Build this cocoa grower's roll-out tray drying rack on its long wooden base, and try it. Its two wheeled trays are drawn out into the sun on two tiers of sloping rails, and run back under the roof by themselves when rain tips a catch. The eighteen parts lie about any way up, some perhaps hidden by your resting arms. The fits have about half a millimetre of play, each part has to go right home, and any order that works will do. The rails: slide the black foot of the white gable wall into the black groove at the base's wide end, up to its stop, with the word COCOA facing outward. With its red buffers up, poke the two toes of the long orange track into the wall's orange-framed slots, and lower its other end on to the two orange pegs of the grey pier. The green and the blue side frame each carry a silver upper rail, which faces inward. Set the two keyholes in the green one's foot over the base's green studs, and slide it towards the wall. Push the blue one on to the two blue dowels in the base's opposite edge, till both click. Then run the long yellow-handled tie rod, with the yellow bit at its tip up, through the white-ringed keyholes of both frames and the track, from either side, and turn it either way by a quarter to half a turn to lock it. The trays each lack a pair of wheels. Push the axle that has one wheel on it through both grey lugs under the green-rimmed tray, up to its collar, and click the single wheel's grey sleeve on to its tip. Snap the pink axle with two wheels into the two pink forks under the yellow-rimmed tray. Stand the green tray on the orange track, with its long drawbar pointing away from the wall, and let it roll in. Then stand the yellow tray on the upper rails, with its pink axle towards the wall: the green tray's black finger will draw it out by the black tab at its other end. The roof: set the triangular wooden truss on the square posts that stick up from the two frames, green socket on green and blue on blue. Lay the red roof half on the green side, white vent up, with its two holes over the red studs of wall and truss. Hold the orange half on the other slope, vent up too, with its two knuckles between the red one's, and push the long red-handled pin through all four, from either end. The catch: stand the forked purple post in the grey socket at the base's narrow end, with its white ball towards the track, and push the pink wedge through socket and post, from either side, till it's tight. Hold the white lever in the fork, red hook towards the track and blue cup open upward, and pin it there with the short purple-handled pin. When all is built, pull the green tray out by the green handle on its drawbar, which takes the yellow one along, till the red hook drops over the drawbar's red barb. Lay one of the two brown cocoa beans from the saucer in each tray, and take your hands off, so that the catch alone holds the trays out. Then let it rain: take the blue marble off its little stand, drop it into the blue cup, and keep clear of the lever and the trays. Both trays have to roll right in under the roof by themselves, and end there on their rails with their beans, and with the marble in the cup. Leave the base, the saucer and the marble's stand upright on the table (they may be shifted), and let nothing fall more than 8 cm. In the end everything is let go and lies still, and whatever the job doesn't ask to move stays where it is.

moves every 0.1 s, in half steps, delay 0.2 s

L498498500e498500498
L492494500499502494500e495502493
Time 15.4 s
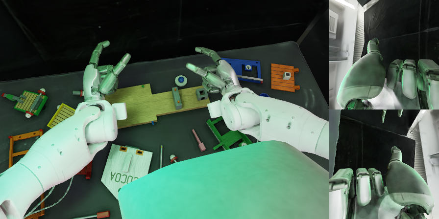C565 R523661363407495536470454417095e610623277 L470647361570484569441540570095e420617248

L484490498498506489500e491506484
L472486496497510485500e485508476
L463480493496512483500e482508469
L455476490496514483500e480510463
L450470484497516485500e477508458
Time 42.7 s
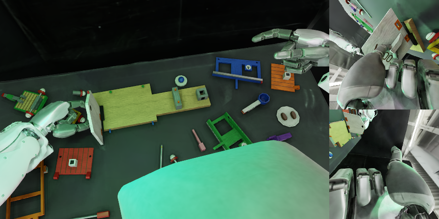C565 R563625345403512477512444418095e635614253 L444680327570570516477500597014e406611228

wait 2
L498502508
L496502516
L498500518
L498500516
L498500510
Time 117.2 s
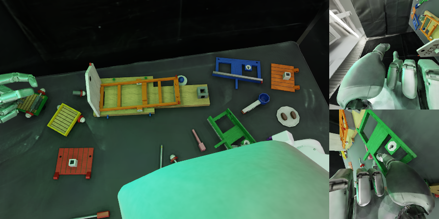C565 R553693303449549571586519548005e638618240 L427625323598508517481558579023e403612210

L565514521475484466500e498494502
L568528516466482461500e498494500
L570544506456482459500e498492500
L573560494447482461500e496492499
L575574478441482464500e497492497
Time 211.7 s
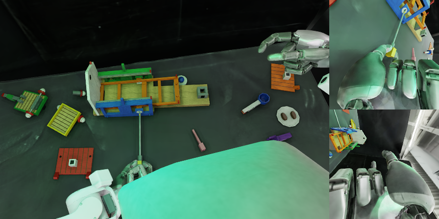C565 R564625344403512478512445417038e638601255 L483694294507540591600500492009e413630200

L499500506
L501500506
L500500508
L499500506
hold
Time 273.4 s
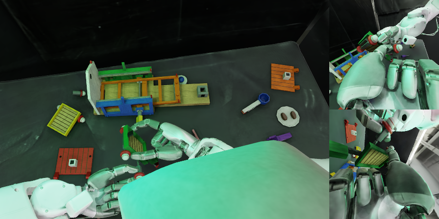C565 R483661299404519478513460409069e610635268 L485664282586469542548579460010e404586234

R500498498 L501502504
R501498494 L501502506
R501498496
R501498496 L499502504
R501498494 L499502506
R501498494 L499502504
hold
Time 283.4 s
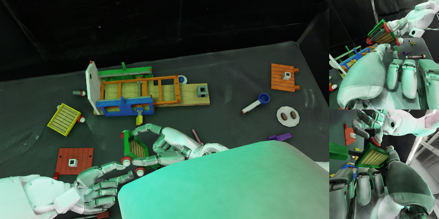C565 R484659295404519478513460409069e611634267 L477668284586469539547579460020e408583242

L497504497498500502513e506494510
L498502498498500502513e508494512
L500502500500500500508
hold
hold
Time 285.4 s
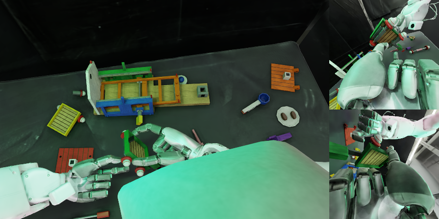C565 R484659295404519478513460409068e611634267 L473669288593472522533590473032e409584244

L474504533539524519500e505506507
L470504534540524522500e505506507
L467504538538524523500e503506505
L462502539538526523500e503506505
L459502538538526523500e505506507
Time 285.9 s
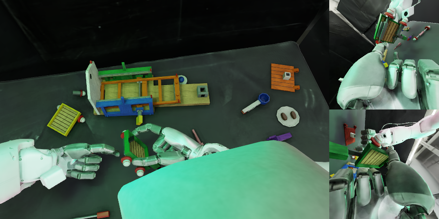C565 R484659295404519478513460409068e611634267 L466671297599488493512599502032e410585245

L457502537535524525500e505506507
L455502537533524524500e505506507
L451502536530524523500e505508507
L449502533525522524500e505508505
L448500531523520524500e503506505
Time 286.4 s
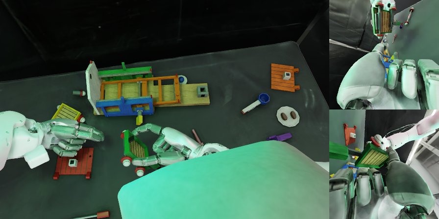C565 R484659295404519478513460409068e611634267 L452671308593519469493593536032e411587247

L449500527522518521500e503506505
L451500524518516521500e503504505
L454498520514514518500e503504503
L457498519512512517500e502504502
L464498514511508515500e502502502
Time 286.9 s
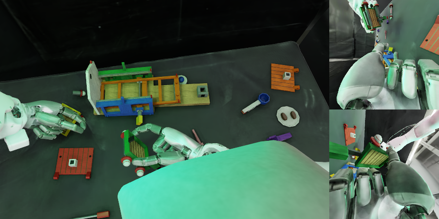C565 R484659295404519478513460409068e611634267 L440672315582541460483583553032e412589248

L471498510508506510500e502502502
L477498509505506507500e502502502
L487500505503504505500e502502502
L496500501e498498500
hold
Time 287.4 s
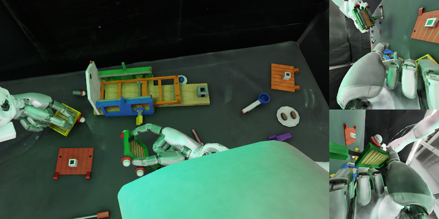C565 R484659295404519478513460409068e611634267 L432671318574552458479577560032e412590249

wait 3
L500500502e500500500
L501506506503504507500e503504503
L503514515506508512500e506508508
L503520523511510517500e509514512
L503526530514512520500e511518513
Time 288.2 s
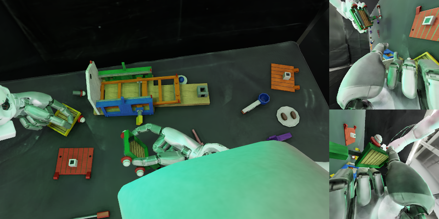C565 R484659295404519478513460409068e611634267 L431672319571556458477575562032e413590250

L502530537515514522500e515524516
L502532546519516525500e518528519
L502530552522516528500e519528517
L502530556522516528500e521530517
L499530557524516528500e523534516
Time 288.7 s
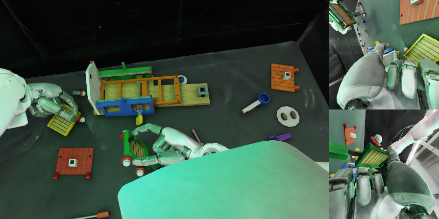C565 R484659295404519478513460409068e611634267 L432679329552576460472559576032e416596253

L501528560526514529500e522536513
L497524559527512527500e522536511
L497522557525510524500e524538510
L496522552523508524500e525538508
L495522548524506522500e523536505
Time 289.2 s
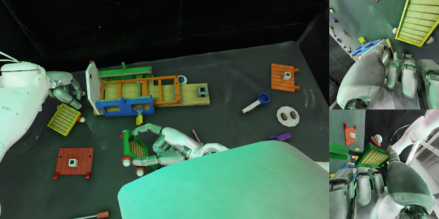C565 R484659295404519478513460409068e611634267 L430686346522595477471528591032e422605257

L493520541522506519500e521534505
L492518533518504519500e522532503
L494518527515504516500e520528503
L495516521512502511500e518524502
L496514516510502509500e514520501
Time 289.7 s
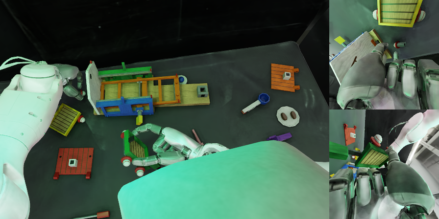C565 R484659295404519478513460409068e611634267 L428690356504600494472507596032e427613258

L496512509506500508500e510514500
L497506505503500505500e506508499
Le502504500
hold
hold
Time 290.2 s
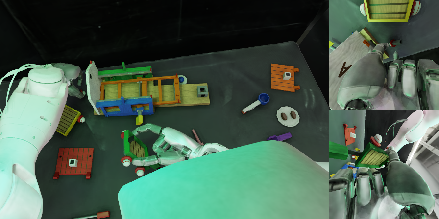C565 R484659295404519478513460409068e612634267 L427693360497600501473498596032e430617258

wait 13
R502502502498500498490e502498502
R508506512495494495490e506488508
R517506522489486493490e513474515
R529498533487482493490e518462521
R538488540485480493490e520456521
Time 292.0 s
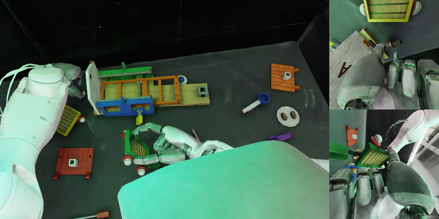C565 R485660296406520474515456411068e612632268 L427693359497600501473499596032e430617258

R544474543484480496490e520454519
R544460543484480500490e521456515
R541454536485482503490e518460512
R535456528491488504490e515468507
R521472517495494503490e509480504
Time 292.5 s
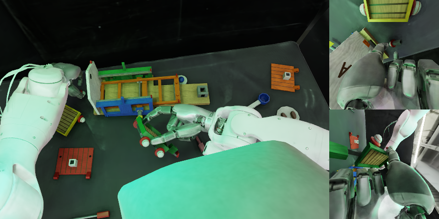C565 R495654306413517454529443423068e617622272 L427693359497600501473499596032e430617258

R509488506e504492501
hold
hold
hold
hold
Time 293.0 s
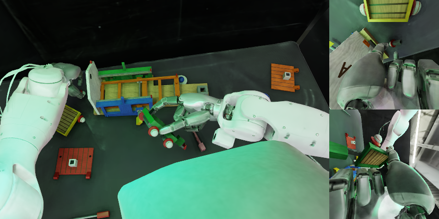C565 R499649309415514450533441426068e619618273 L427693359497600501473499596032e430617258

R501504504e498502502
R505514513496494499490e491504504
R509524523494490499490e483508511
R516530530493486496490e476510513
R521534534491484496490e472512514
R527536535488482497490e468514515
R531536534486482499490e465514517
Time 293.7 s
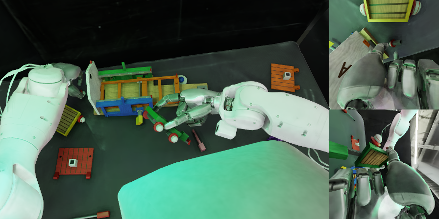C565 R503656315420513441539436434068e614620276 L427693359497600501473499596032e430617258

R535530528484484498490e466514515
R534524522486484499490e468512513
R531518517485486501490e471510510
R524510512489490502490e478508507
R513504505494496501490e489504504
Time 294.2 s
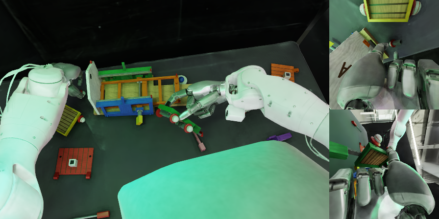C565 R511664322430506429546428448068e607623279 L427693359497600501473499596032e430617258

R504502501e496502501
hold
hold
hold
hold
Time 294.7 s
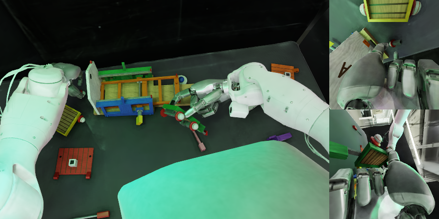C565 R514665323432503427548426453068e605624280 L427693359497600501473499596032e431617258

L500508500
L500514500500502498500
L500516500
L500514500
L502512500498500498500
L500508500
L502506500
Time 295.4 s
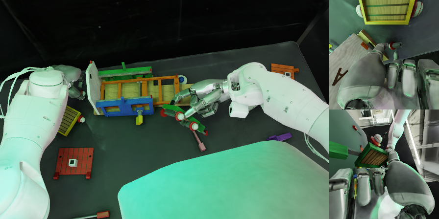C565 R514665323432503427548426453068e605624280 L427696359498600501474499597032e433618259

L500508500
L500508500500502498500
L500508500
L500508500
L502506500
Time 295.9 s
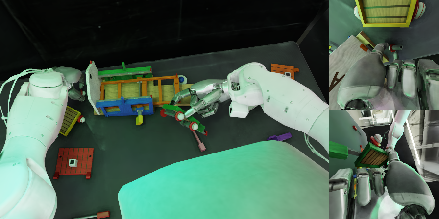C565 R514665323432503427548426453068e605624280 L427698359500600501475499597032e436619261

L502506500
L500508500500502498500
L500508500
L502504502
L503502503500500500487
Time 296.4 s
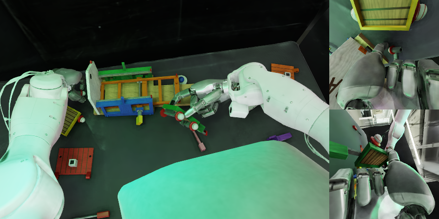C565 R514665323432503427548426453068e605624280 L427700359501600501475499597032e439619262

L505502503500500500487
L505504503500500500494
L507504504
L506502501500500500480
L502498500500500500480
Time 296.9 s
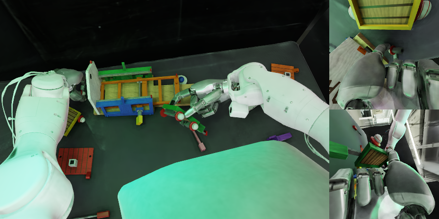C565 R514665323432503427548426453068e605624280 L427701360501600501475500597021e443619264

L496500499500500500488
L498500500500500500488e507498504
L502498500500500500488
hold
Le509500504
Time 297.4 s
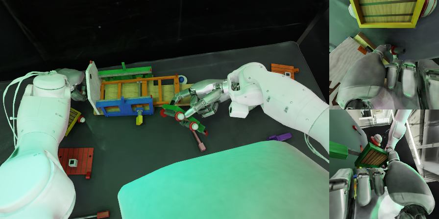C565 R514665323432503427548426453068e605624280 L428701360501600501476500597014e444619265

Le511500505
Le509500504
Le511500505
L500488500e479498491
L500476502e461494483
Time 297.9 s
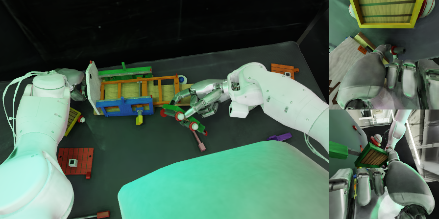C565 R514665323432503427548426453068e605624280 L428701360501600501476500597014e442619264

L494484501
L496482501
L500474500
L496480501
L496490501
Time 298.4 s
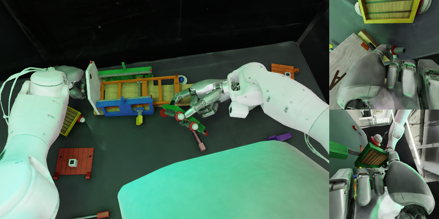C565 R514665323432503427548426453068e605624280 L429697360501600500476500597014e436618261

L498492502
L498494502
L500496502
hold
hold
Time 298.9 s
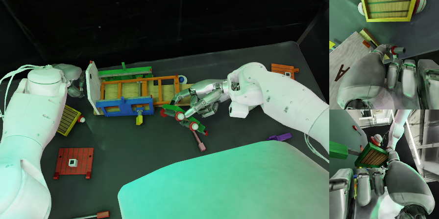C565 R514665323432503427548426453068e605624280 L428695360501600500476500597014e433617260

hold
hold
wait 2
L488496499500498498490
L478490499498496498490
L473486500
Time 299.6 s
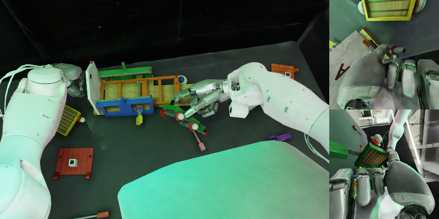C565 R514665323432503427548426453068e605624280 L428694360501600501475500597014e433617260

L477486503499498496490
L481490502
L484488500499492494490
L480486497498488489490
L474484496497486487490
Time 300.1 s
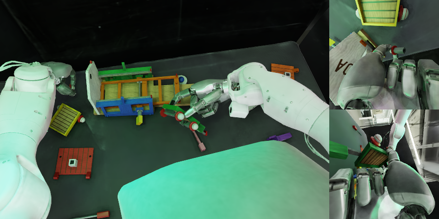C565 R514665323432503427548426453068e605624280 L421691360504600499472502596014e434615261

L478484497497486487490
L490490500498492491490
L491488496497486487490
L490482491493478478490
L485484486492474473490
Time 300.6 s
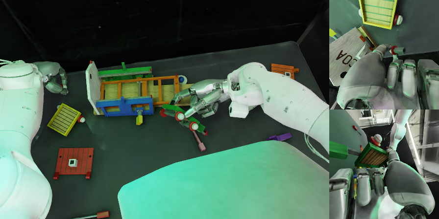C565 R514665323432503427548426453068e605624280 L416688359515599498461508592014e434614262

L498484489494474474490
L499488485492474473490e469508474
L500488482492474473490
L506490483492474473490e472512471
L504492481492474473490
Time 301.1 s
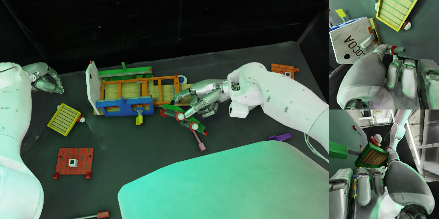C565 R514665323432503427548426453068e605624280 L415684356538592497445525580014e431614260

L508492481490476473490
L508494481490476473490
L514494483490476473490
L515496481487476475490
L517496481487476475490
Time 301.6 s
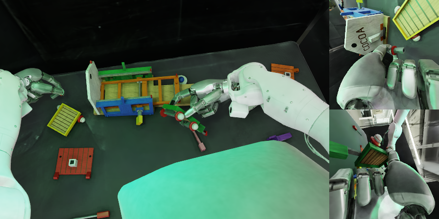C565 R514665323432503427548426453068e605624280 L417682351561580501437547562014e425618253

L517496479490476473490
L519498480488476473490
L519498480487476475490
L511498488493486484490
L509502490493488486490
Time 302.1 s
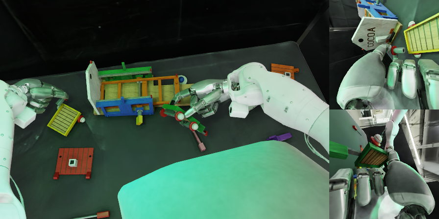C565 R514665323432503427548426453068e605624280 L422681346577563509440568541014e423623247

L515498489490484481490e467472484
L513500487491486484490
L501498486492486488490
L510498490493486486490
L506498491492486488490
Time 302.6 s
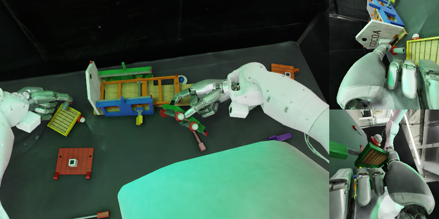C565 R514665323432503427548426453068e605624280 L426681342585551515447580528014e418620242

L508498492494490490490
L506498493494492490490
L508498494494490490490
L507498495496490491490
L505498495495492493490
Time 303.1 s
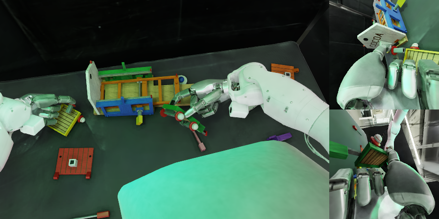C565 R514665323432503427548426453068e605624280 L429681340588543521454587518014e413615241

L508500494495494493490
L505498495497494493490
L503500497497496495490
L502500498497496495490
L504498499497494495490
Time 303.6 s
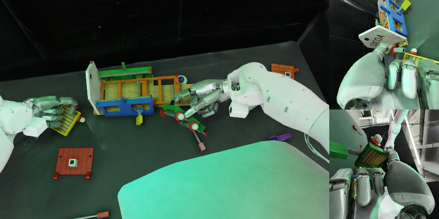C565 R514665323432503427548426453068e605624280 L430681338589538525459590512014e411612239

L505500497497494495490e493480503
L505498497497494495490e493480503
L504496499499494496490
L505498497497496493490
L505500495497496493490
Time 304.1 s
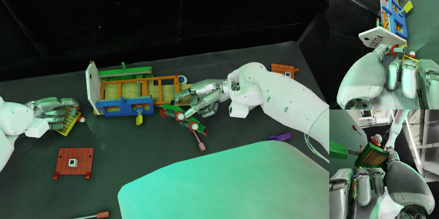C565 R514665323432503427548426453068e605624280 L432680337589534528462592507014e410609240

L507500495497494495490e495482503
L505500497497494495490e495478505
L502496500
hold
hold
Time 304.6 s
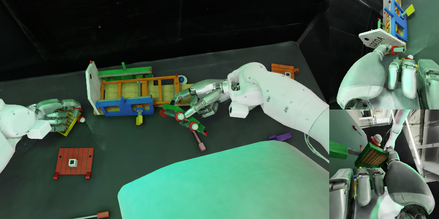C565 R514665323432503427548426453068e605624280 L433681336590531531467594503014e409607240

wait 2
L510500494494490490490
L519500488488482481490
L515502487489486483490
L517500488491486484490
L522500486490482481490e491484494
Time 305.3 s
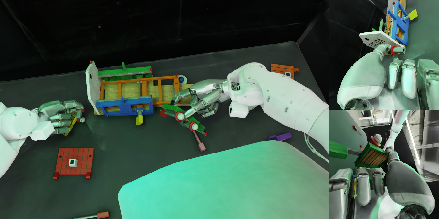C565 R514665323432503427548426453068e605624280 L436680335590525537475597496014e408606238

L517502488489484485490e494480499
L516498491491484486490
L522502486489482483490
L520504486491486486490
L519502488491486486490
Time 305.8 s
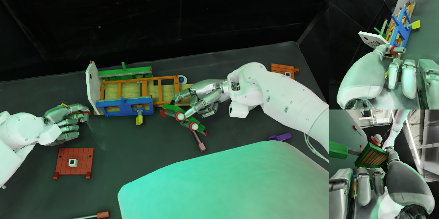C565 R514665323432503427548426453068e605624280 L441680332586515549492598485014e407605236

L523500489490482481490e495488497
L521502488489484483490e496486499
L521500490491486486490
L523502489491484484490
L523502489491484484490
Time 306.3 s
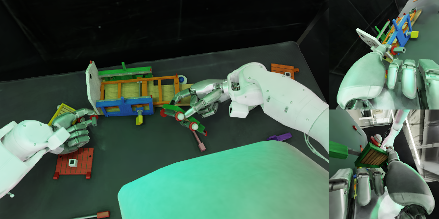C565 R514665323432503427548426453068e605624280 L447681329580507560510597476014e405604233

L523502489491484486490
L525502489489484485490
L527504490489482483490
L516502493496490491490
L516502493496492491490e499494504
